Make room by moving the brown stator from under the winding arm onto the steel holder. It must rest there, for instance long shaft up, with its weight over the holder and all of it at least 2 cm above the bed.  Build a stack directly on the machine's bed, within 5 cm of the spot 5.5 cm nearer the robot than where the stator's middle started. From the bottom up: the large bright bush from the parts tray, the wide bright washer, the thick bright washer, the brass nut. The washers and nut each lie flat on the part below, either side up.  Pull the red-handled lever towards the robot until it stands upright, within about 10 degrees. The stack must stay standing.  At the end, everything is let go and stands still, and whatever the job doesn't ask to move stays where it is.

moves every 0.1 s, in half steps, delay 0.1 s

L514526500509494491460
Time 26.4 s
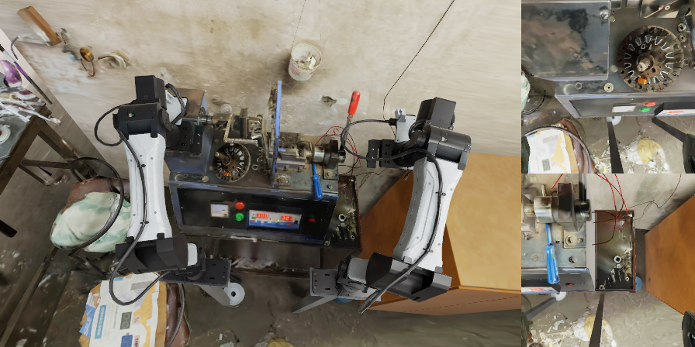C561 R584660350505588547600499492098 L447659362508590543600495492099

L528552498520488483460
L528546498520488483468
L536532511532486480489
L538528527541482474494
L534530524531484478500
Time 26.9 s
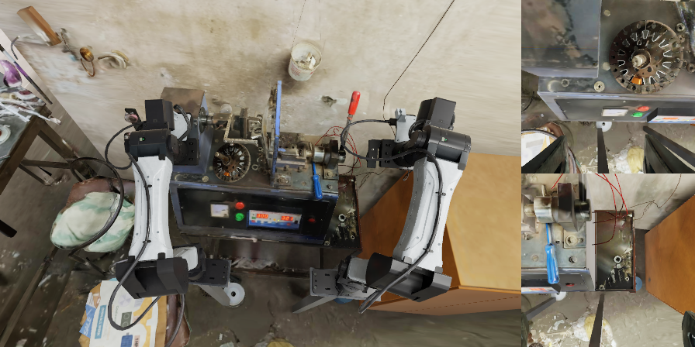C561 R584660350505588547600499492098 L451673359511586550599488499049

L536528523535482475500
L539526531541482472500
L532526524533484477500
L532524524535482475500
L535522532541480474500
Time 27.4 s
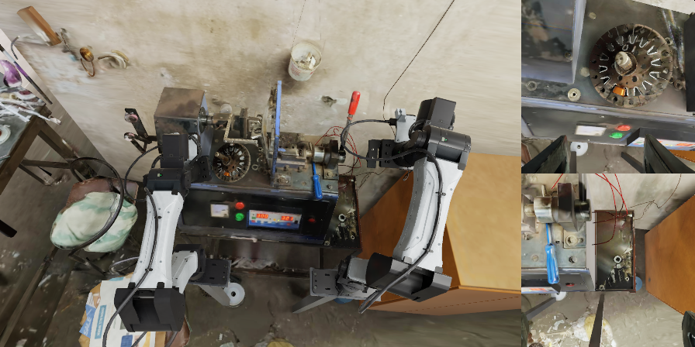C561 R584660350505588547600499492098 L458685358516576563597475506049

L528520524533482479500
L524520529535480477500
L520510542539476476500
L517510534533480479500
L512502541526486484500
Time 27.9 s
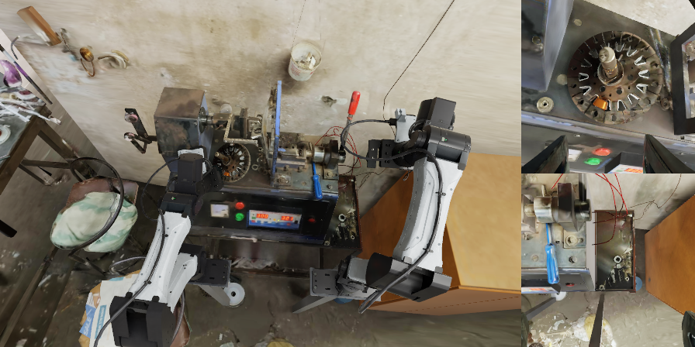C561 R584660350505588547600499492098 L464697359519566572593464509049

L505486550523488491500
L505492550517492494500
L505502540512496496500
L504502532512496498500
L506500527512498498500
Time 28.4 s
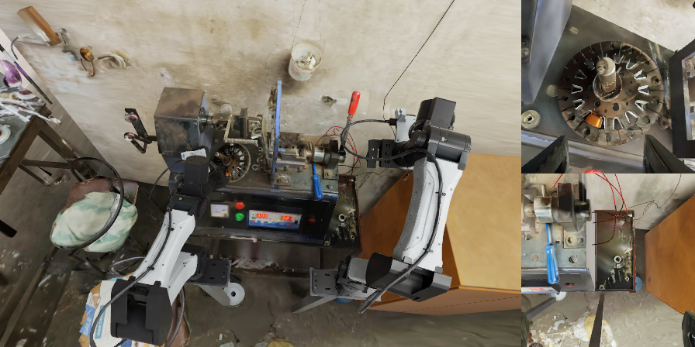C561 R584660350505588547600499492098 L465701364518562577591459511049

L506492525512498498500
L504494526510498499500
L503496522510498499500
L505498520508498499500
L504496516508498499500
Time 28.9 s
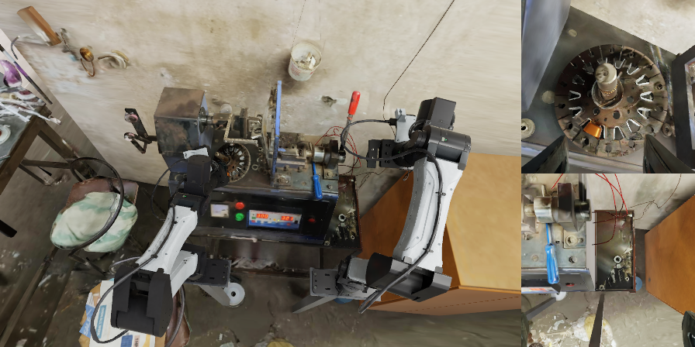C561 R584660350505588547600499492098 L466703367518560578590459511049

L502490514508498499500
L501488510508498499500
L499490508506498499500
L499490508
L501492506
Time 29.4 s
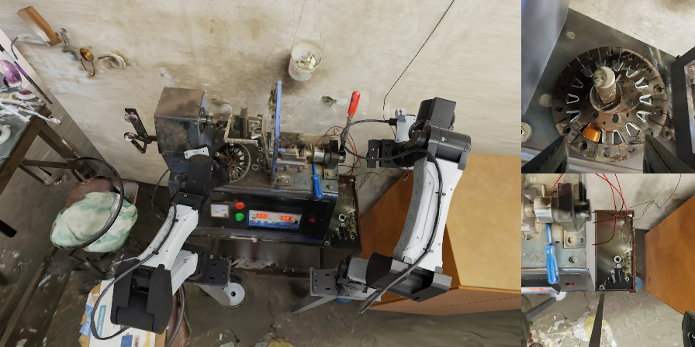C561 R584660350505588547600499492098 L467703368518559579590458510049

L501492506
L501492506
L501492506
L499492506
L499492506
L501494504
L499496504
L501496504
L500496502
L500496502
L500496502
L500496502
L500498502
L500498502
hold
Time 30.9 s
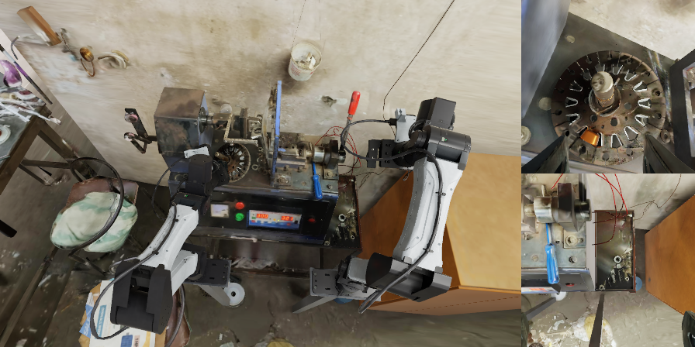C561 R584660350505588547600499492098 L467703369518558580590458510049

hold
hold
L502510518
L507522535
L508528545
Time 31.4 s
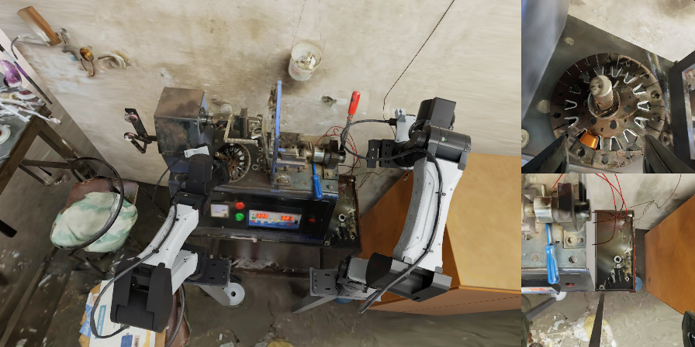C561 R584660350505588547600499492098 L467704371518559579590458511049

L509518547
L508500543510500499500
L505486536512500496500
L504484532510500497500
L504486530510500499500
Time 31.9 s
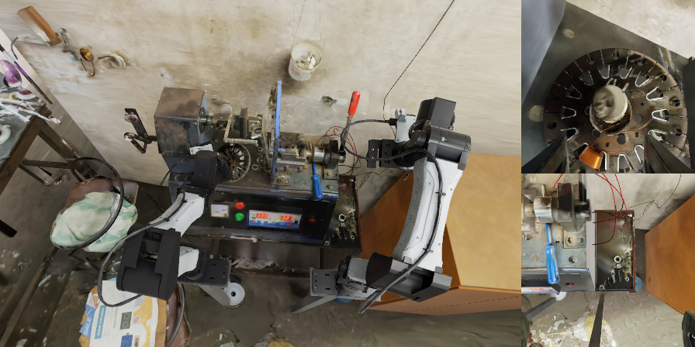C561 R584660350505588547600499492098 L468710376517560578590459511049

L506490529506500499500
L504490530506500499500
L504486532506500499500
L504486532508500499500
L504484530508500499500
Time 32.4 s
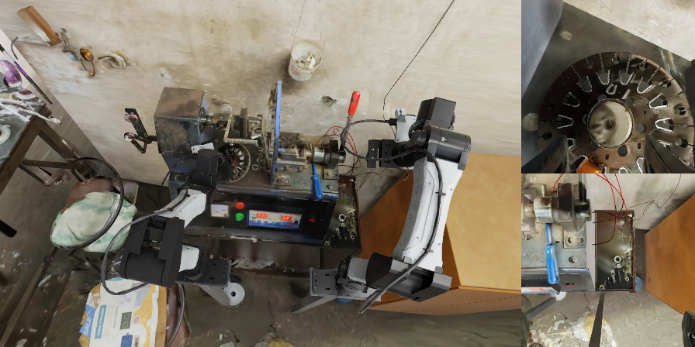C561 R584660350505588547600499492098 L469713379517560578590459512049

L503482524508500499500
L503478520508500499500
L502478518506500499500
L502480516
L502482516
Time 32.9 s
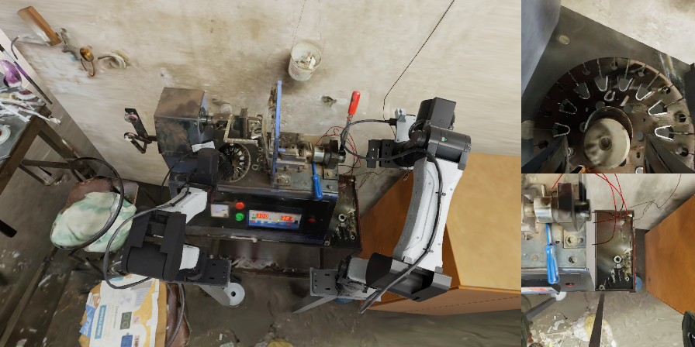C561 R584660350505588547600499492098 L469713380518559579590459511049

L502484514
L500486512
L500484512
L502484512
L502484512
L502484512
L500484512
L500484512
L499488510
L499494506
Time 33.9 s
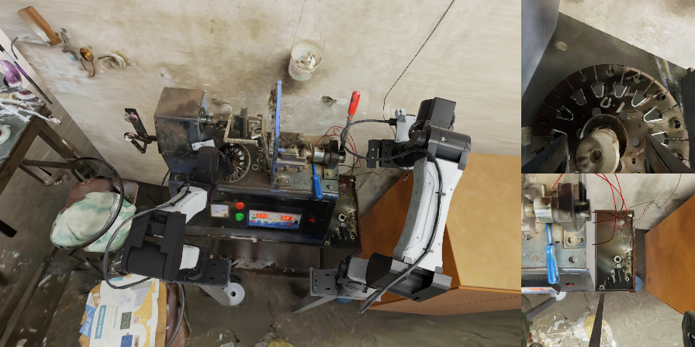C561 R584660350505588547600499492098 L469711381518558579590458510049

L499494506
L499494506
L499494506
L499494506
L499494506
L501494506
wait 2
L500504498
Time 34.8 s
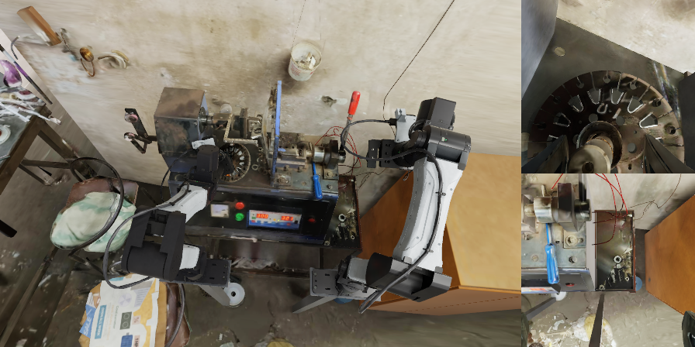C561 R584660350505588547600499492098 L469710382518557580590458510049

L500504498
L500504498498500500460
L500504498498500500460
L498504498498500500472
L500502498500502500485
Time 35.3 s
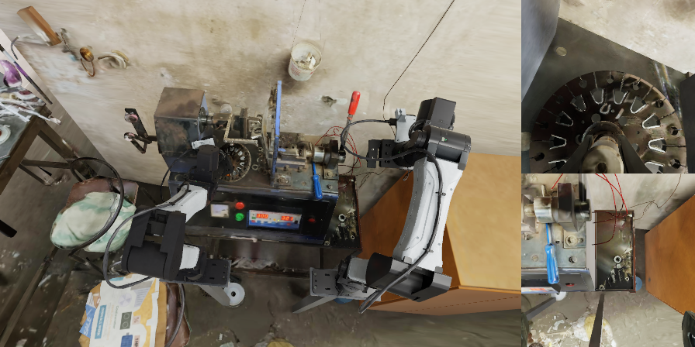C561 R584660350505588547600499492098 L469710382517557580590458511016

L502502498500502500486
L504502497500502500486
L508488497492502501490
L512474496484502504490
L511460494475502506490
L513446492473502506490
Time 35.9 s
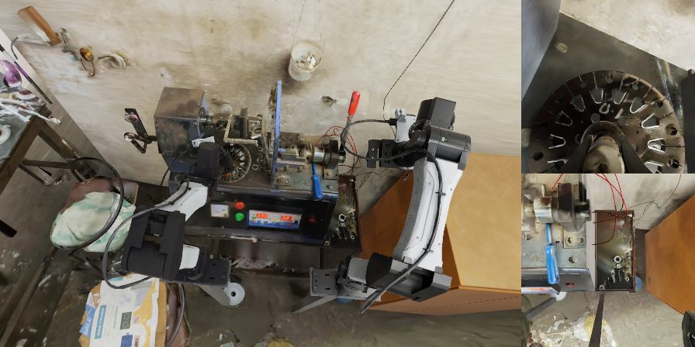C561 R584660350505588547600499492098 L469710382515565575591461515016

L510436484474502504490
L512426482478502503490
L511418478486502500490
L511412480494502499490
L512402486501500496490
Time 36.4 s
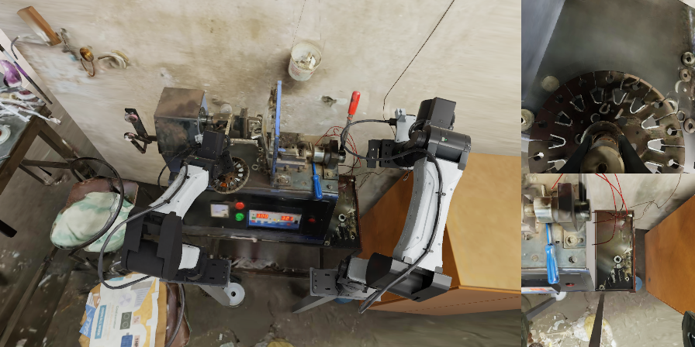C561 R584660350505588547600499492098 L468709373510584552593473524016

L513394490505500495490
L515378494519498491490
L521364503533498487490
L522360513542498484490
L522368527544496484490
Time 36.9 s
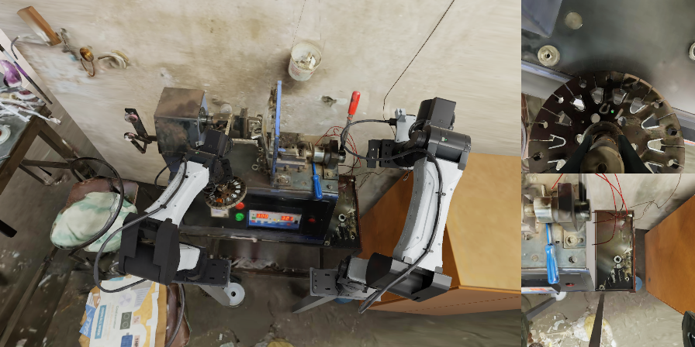C561 R584660350505588547600499492098 L468707359506594534595484527016

L520378530542496484490
L520388530542496484490
L520390528540498484490
L518390528542498484490
L518392532540498484490
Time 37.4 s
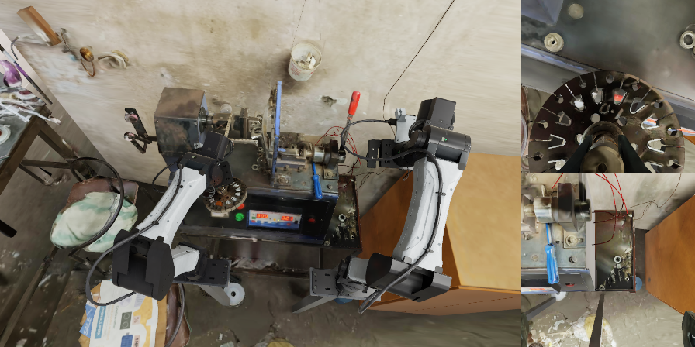C561 R584660350505588547600499492098 L468702354506594535595484527016

L519394534540496484490
L521394535542496484490
L521392535542496482490
L520394540542496482490
L518398544542496482490
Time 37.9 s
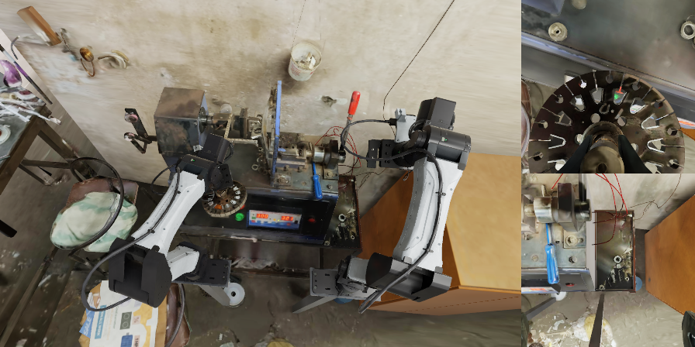C561 R584660350505588547600499492098 L468700351506594534595484527016

L521402548542498482490
L521404550542498482490
L521404550542498482490
L521404550542498484490
L521404550544498482490
L521404552544498482490
L521404552544498482490
L521406552542498482490
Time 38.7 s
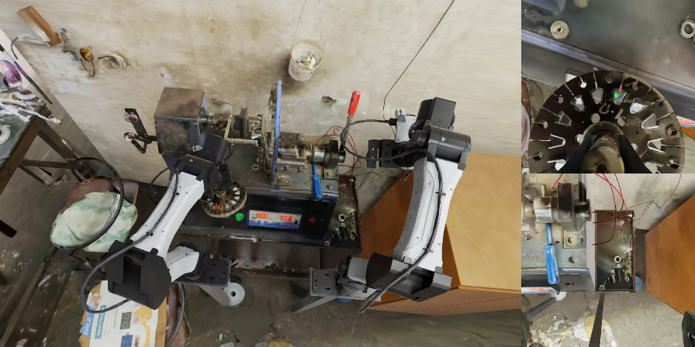C561 R584660350505588547600499492098 L468700350506594534595484527016

L521406552542498482490
L521406552542498482490
L521406552542498482490
L521406552542498482490
L521412550540498484490
L518428544535498487490
L515454536525498491490
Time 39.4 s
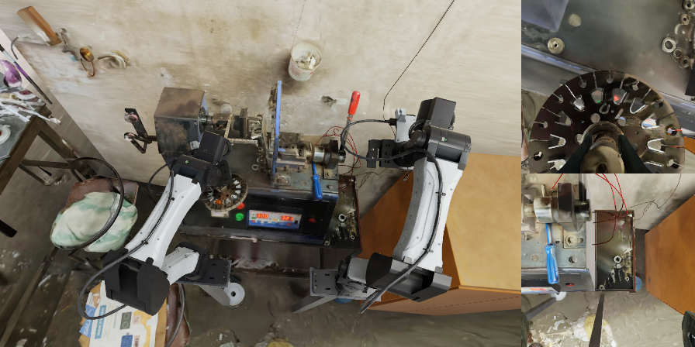C561 R584660350505588547600499492098 L469692353509590543594478526016

L512476531517500494490
L525482521516516498490
L540482515516532502490
L552482509517546506490
L557484504515552508490
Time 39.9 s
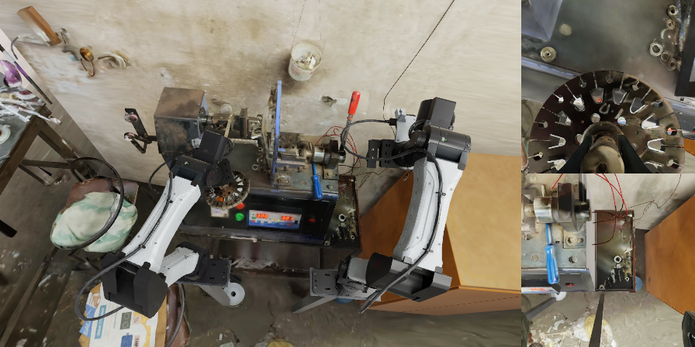C561 R584660350505588547600499492098 L472691353512589545596479516016

L557484502515554508490
L557486500516556510490
L557486500516556510490
L559486502516558510490
L559486504515558508490
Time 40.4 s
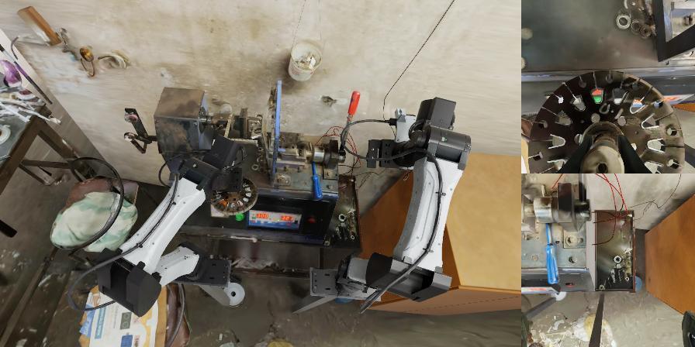C561 R584660350505588547600499492098 L480691349519590540598487483016

L559484504513558508490
L561484506514558510490
L564484507514558510490
L570482507513556508490
L574482506513554506490
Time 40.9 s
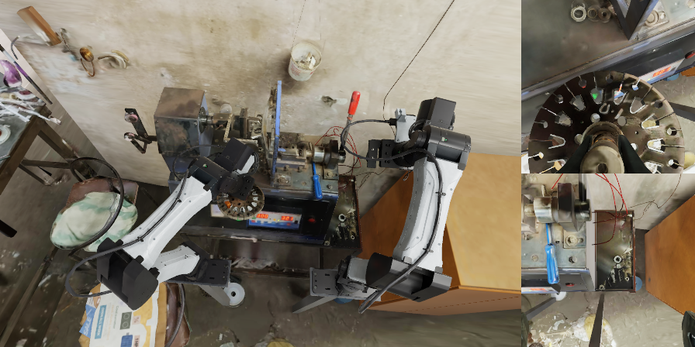C561 R584660350505588547600499492098 L488691346524591535589494455016

L585482502512544502490
L597482501510534499490
L585482504509522495490
L587478514511516494490
L590474522511512492490
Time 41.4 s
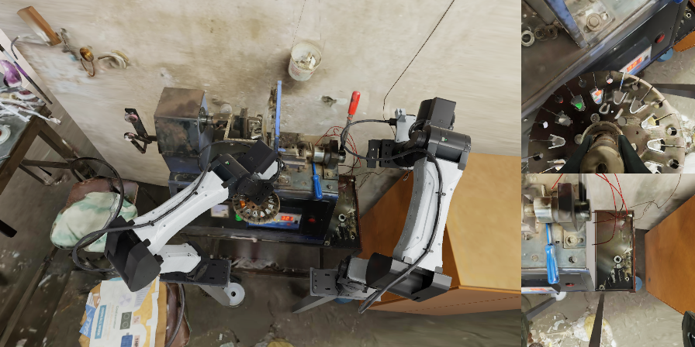C561 R584660350505588547600499492098 L502690343528592527574497433016

L580474527513508492490
L587474534513504490490
L590472538513498490490
L574476538513496492490
L577474548513490492490
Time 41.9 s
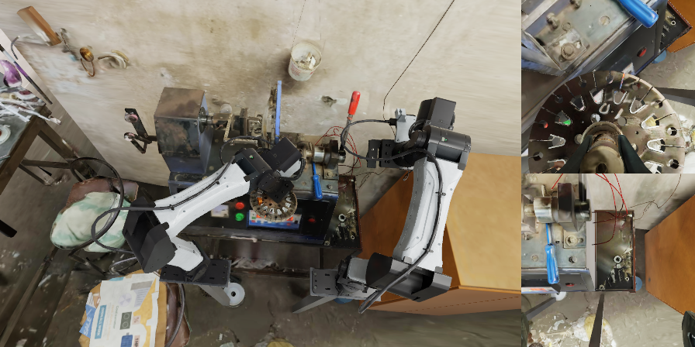C561 R584660350505588547600499492098 L516688344530592526571497429016

L576470556513482492490
L561474550513484494490
L565472560515482492490
L561470562513480492490
L548472556514482496490
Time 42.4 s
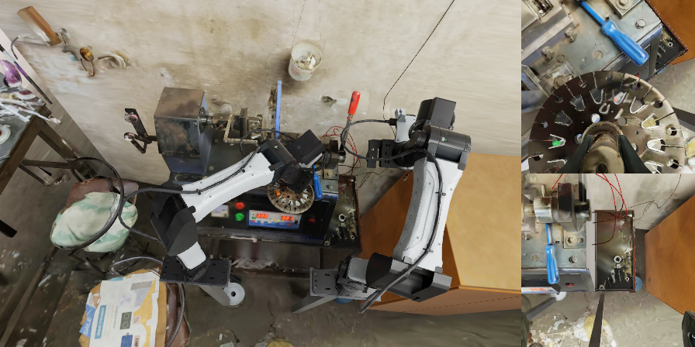C561 R584660350505588547600499492098 L529686351528591529576497435016

L549470566515480494490
L548466572515478494490
L536468560513484494490
L534466568520484485490
L526462573525484478490
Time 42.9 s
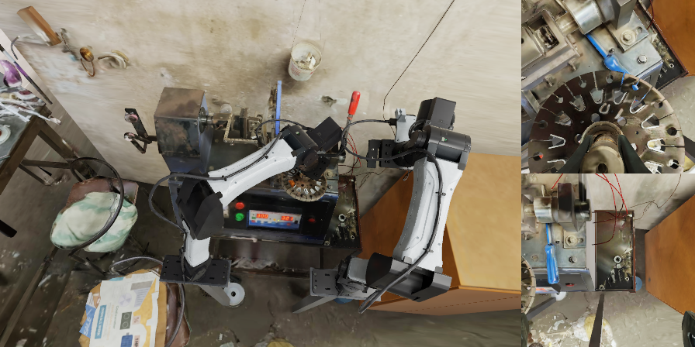C561 R584660350505588547600499492098 L538684359527591533581497442016

L520456588529482474490
L525450606534482467490
L530442617539482460490
L537436620541482458490
L535446594536488465490
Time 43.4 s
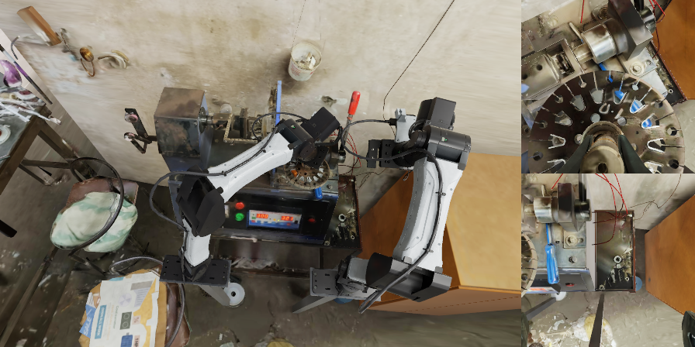C561 R584660350505588547600499492098 L538682369532586540585492448016

L536450586534490467490
L535450580532490467490
L533446580534490467490
L532446572532492467490
L532440572534492467490
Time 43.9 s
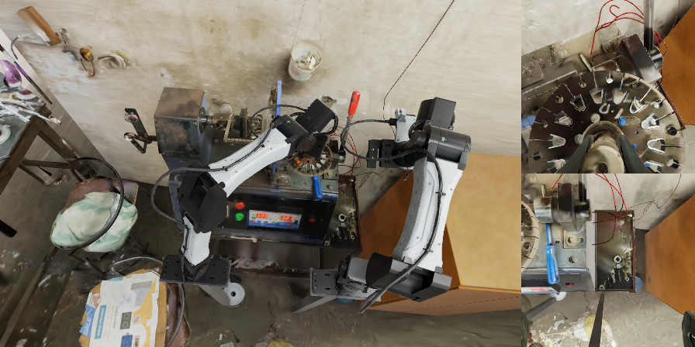C561 R584660350505588547600499492098 L540681379536580548587489453016

L534436568534492467490
L536432568534494465490
L538432568534494465490
L535430566534494465490
L535428566534492465490
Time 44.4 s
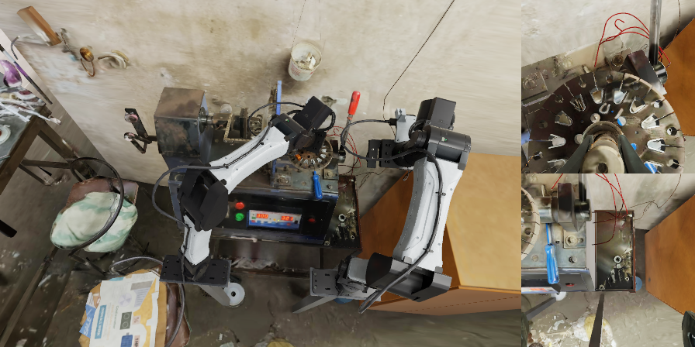C561 R584660350505588547600499492098 L540681382538578550588487454016

L535426566534492465490
L535426562534494465490
L534424558534496467490
L534422554534496467490
L535422550534496469490
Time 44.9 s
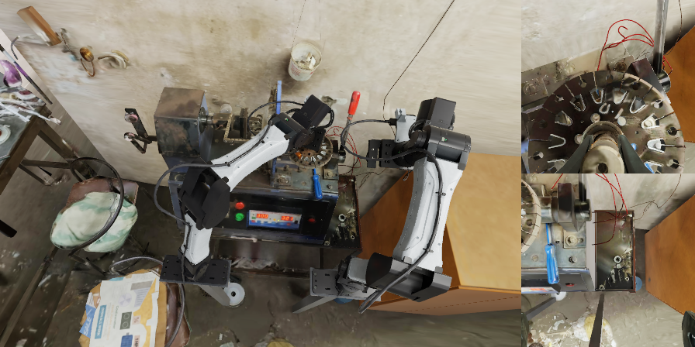C561 R584660350505588547600499492098 L540682385538577551589485456016

L535422550534496469490
L535422548534496469490
L533422548534496469490
L535422548534496469490
L535424548532496469490
L538436555532496471490
L543448561531496474490
L547460566529496474490
L550462570529496476490
L548456570529496474490
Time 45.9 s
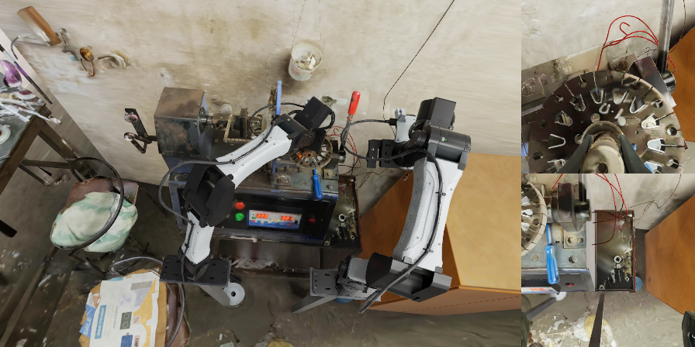C561 R584660350505588547600499492098 L541687386537579550589486456016

L546442570531496474490
L546428568532496471490
L546420568534496469490
L543432565532496471490
L540442559529496474490
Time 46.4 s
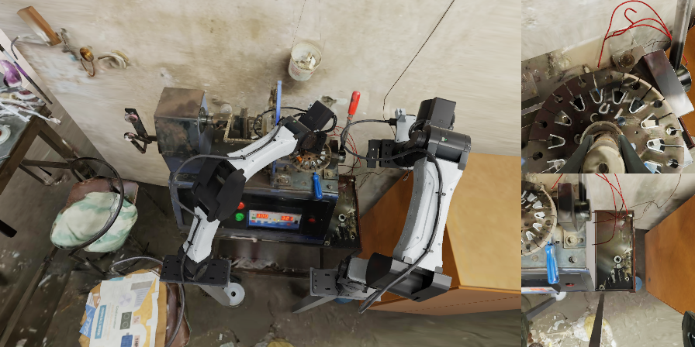C561 R584660350505588547600499492098 L543694389534581548589488457016

L538454557527496476490
L540464555523496479490
L540474553521496479490
L539484549520498481490
L538494545516498482490
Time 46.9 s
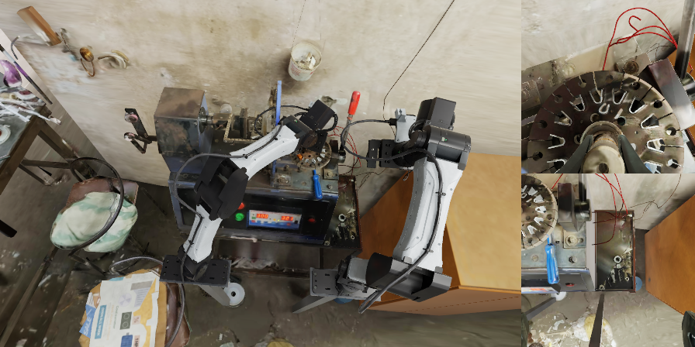C561 R584660350505588547600499492098 L544695391533580550590489457016

L538506545514498482490
L536516543512498484490
L532524542512498486490
L532530540510498486490
L528534539509498489490
L525538537509498491490
L523544535507496491490
L519548534505496493490
L517554532503496494490
L516554530503496494490
L516554530503496494490
L516554530503496494490
L516554530503496494490
L516554530503496494490
L516554530503496494490
L517554532503496494490
L517554532503496494490
L517554532503496494490
R504530499502504500460 L511540521503496494540
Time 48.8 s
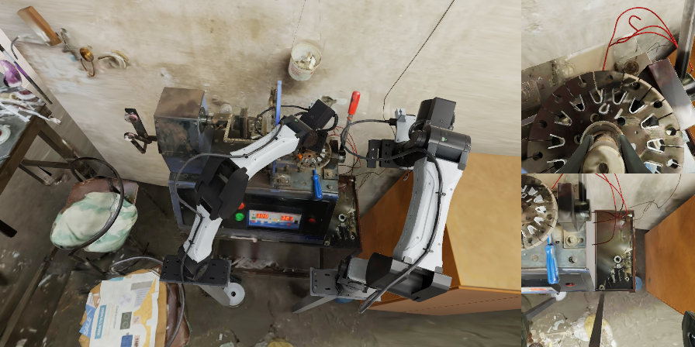C561 R584660350505588547600499492098 L544695391533580550590490457016

R508560499502508500460 L504528512503496494540
R512582496504512499470 L494520499502498498540
R513550504508510497490 L471548480489498512512
R518544512514512496494 L459558463484498518506
R520548515516514496500 L453572454479498523500
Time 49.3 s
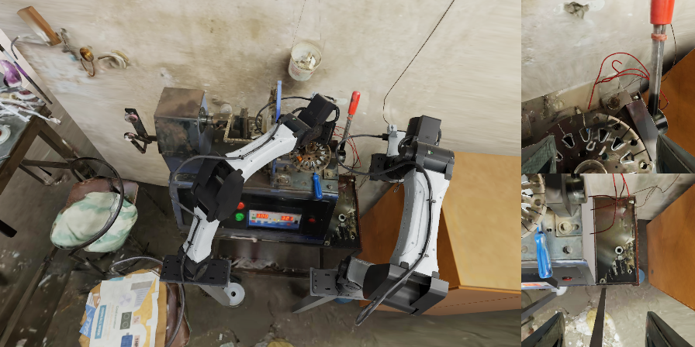C561 R584674348505589545599500489052 L548683395543569559588481456065

R519572509512516496500 L448580447478500527500
R517548510512514496500 L451594450476500530500
R520546515514514496500 L451602440472502534500
R522550515516514496500 L454608430471504538500
R521570509514516496500 L454608415469506541500
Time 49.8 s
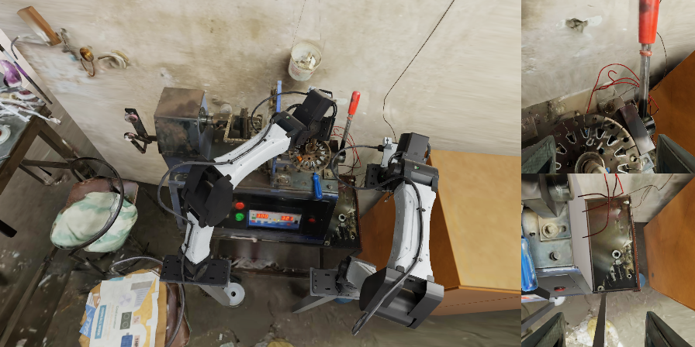C561 R586687348509588547599500483052 L546675392546565560587479456065

R517548510512514496500 L456612427471506538500
R518546516514514496500 L457614421471508540500
R521548517516514496500 L460622415472512544500
R518540512512512496500 L461628425472510544500
R516518510510510497500 L462626443473508542500
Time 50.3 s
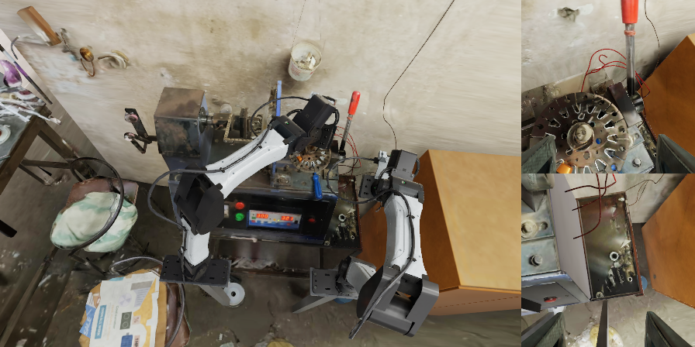C561 R588703347512587547597500476052 L546672380547568556585481451065

R518520516514510496500 L459622439476508544500
R516522512510510497500 L458624445476508544500
R515552504508512497500 L455622425476512546500
R515560506510514497500 L458616413476516548500
R513548508508512497500 L455618425476514546500
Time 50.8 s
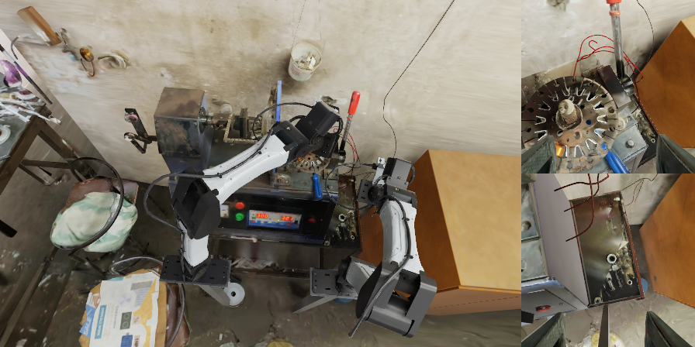C561 R589711347515586550596499472051 L546673373547571553583483448065

R516550510510512497500 L455616421476514548500
R517526518512510496500 L451622440476510548500
R514548512510510497500 L439626426477514550500
R512532511508508497500 L441624437478512547500
R512518511506506497500 L443622449480510545500
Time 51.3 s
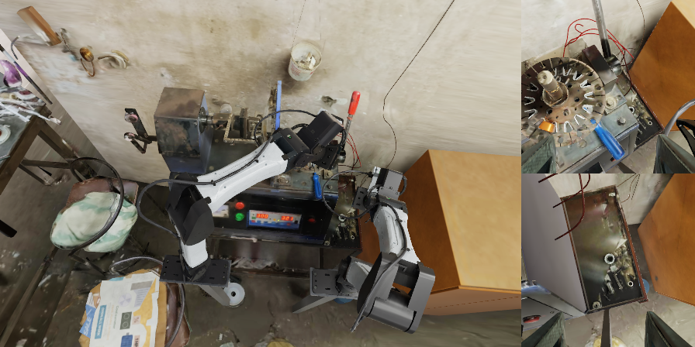C561 R590721347517585550595499468051 L545673364547574548580487442065

R512528511508506497500 L437614440482512543500
R510524511508506497500 L442620445480512543500
R508540503504506499500 L438618434480514545500
R509544507504504499500 L425614436483514541500
R509532509506504497500 L426620444483512541500
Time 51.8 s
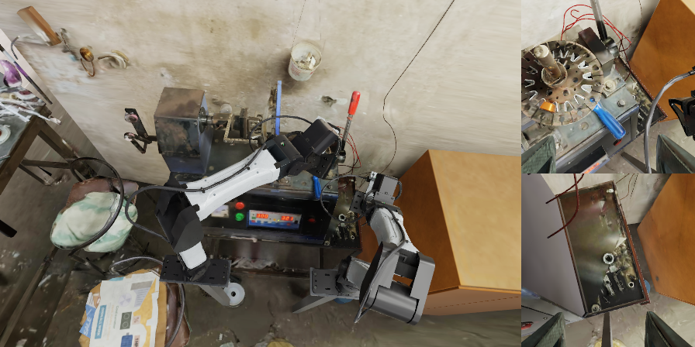C561 R590727347518584551594499467051 L542673359547575547578489439065

R509542507506504497500 L411620442485512536500
R510544511508504497500 L407614442488514532500
R510534511506504497500 L418618449486512532500
R509516509506504497500 L443608463486510532500
R512518514510504497500 L439608470486510530500
